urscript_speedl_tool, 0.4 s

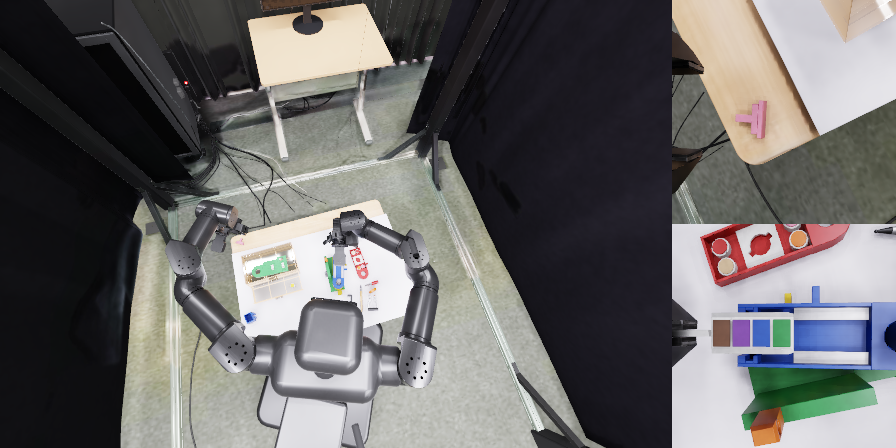R 36 1190 386, 0 100 3, -100 0 1, 4. L -446 1213 460, 2 99 11, -98 0 22, 58. Camera 1294, 2 92 38, 100 -2 0

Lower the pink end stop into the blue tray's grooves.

speedl(in_tool([0.000, 0.000, 0.000, 0.00, 0.00, 0.00]), a=5) # right
rq_move(255) # right
speedl(in_tool([-0.003, 0.009, 0.004, 0.00, 0.00, 0.00]), a=5) # left
rq_move(114) # left
